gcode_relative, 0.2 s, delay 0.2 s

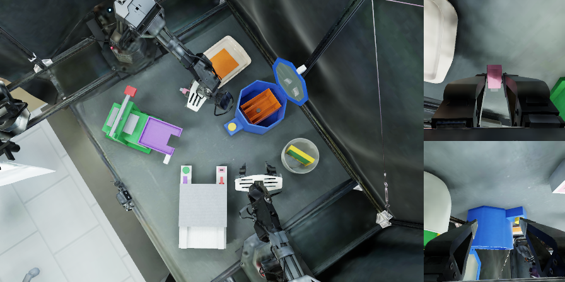R 133 -172 99, 35 45 -82, -84 53 -8, 64. L 90 193 45, -22 32 -92, -84 -54 1, 18. Camera -63 -163 1283, 10 12 -99, 83 -56 1

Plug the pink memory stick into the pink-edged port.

T1 G91 G1 X0.0 Y0.0 Z0.0 A0.0 B0.0 C0.0 S64.6
T2 G91 G1 X0.0 Y0.0 Z0.0 A0.0 B0.0 C0.0 S0.0
